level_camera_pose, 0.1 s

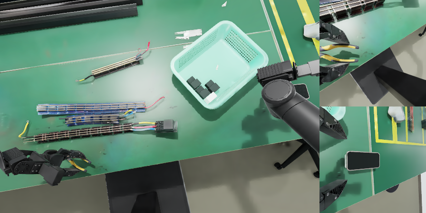R 518 658 209, 64 77 6, 9 0 -100, 101. L -343 742 -98, 40 91 -15, -37 0 -93, 53. Camera 808, 0 98 20, 100 0 0
R629665302564577506509500400101 L414686226540591485463500407053

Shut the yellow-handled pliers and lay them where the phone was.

R629665302564577506509500400100 L405686225540591486465500406011
